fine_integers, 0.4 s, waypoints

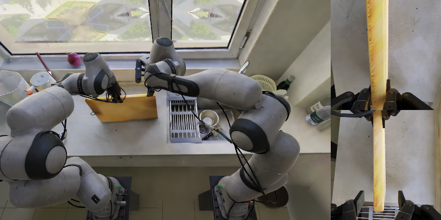R 487 111 549, -1 26 -96, 100 3 0, 61. L 469 280 488, 1 -14 -99, 100 7 0, 21. Camera -99 19 1387, 48 0 -88, -1 -100 0
48677,11058,54914,-20469,-21043,-2739,6114,46879,28001,48798,20746,22142,-1455,2083

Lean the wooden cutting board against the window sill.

44884,-1893,60711,-20311,-21108,-2752,7172,51381,28058,53994,20943,22010,-1473,37
